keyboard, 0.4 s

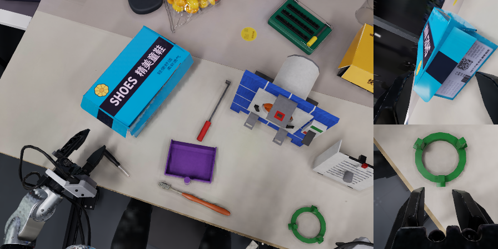R 316 745 -64, -34 82 47, 81 0 58, 31. L -209 719 167, 58 11 81, 32 88 -35, 64. Camera 807, 0 96 28, 100 0 0

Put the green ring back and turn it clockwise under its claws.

R> x1
